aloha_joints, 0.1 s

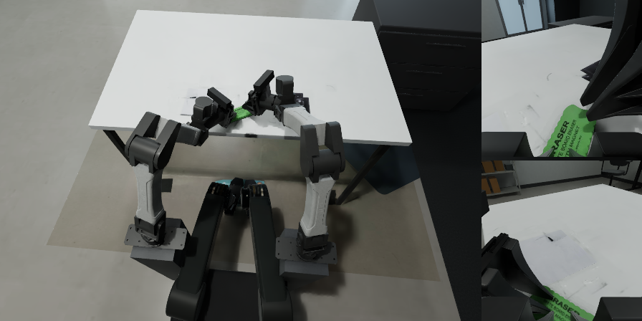R joints 14 117 82 9 -44 -18, 498 -10 72, 45 83 -32, 88 -48 -2, 19. L joints -18 115 58 42 19 8, 493 42 24, 78 -58 -24, -61 -79 -5, 18. Camera -199 -32 852, 50 2 -87, 8 -100 2
[-0.311, 2.004, 1.014, 0.733, 0.326, 0.132, 0.25, 0.251, 2.050, 1.437, 0.150, -0.772, -0.318, 0.26]

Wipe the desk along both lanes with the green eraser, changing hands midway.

[-0.311, 1.963, 1.015, 0.592, 0.355, 0.127, 0.27, 0.255, 2.065, 1.434, 0.144, -0.781, -0.336, 0.28]
